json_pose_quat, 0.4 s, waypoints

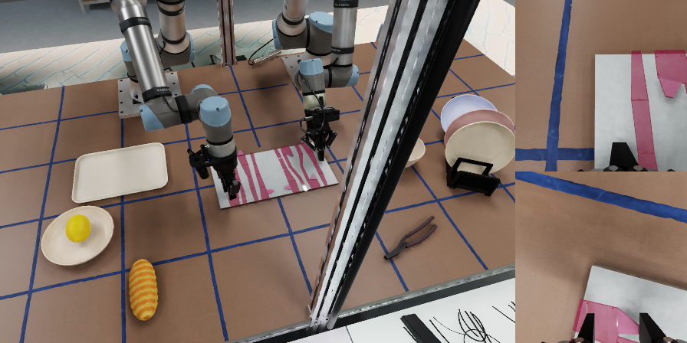R 623 -152 34, 13 3 -99, -96 -26 -14, 36. L 543 184 24, 58 0 -82, 1 -100 1, 0. Camera 1324 -241 918, -65 16 -75, 25 97 0
{"right": {"position": [0.623, -0.152, 0.034], "rotation": [0.054, -0.792, 0.607, -0.042], "gripper": 0.036}, "left": {"position": [0.543, 0.184, 0.024], "rotation": [0.002, 0.953, 0.004, 0.304], "gripper": 0.000}}

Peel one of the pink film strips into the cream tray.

{"right": {"position": [0.622, -0.151, 0.037], "rotation": [0.055, -0.792, 0.607, -0.042]}, "left": {"rotation": [0.002, 0.953, 0.004, 0.303], "gripper": 0.001}}
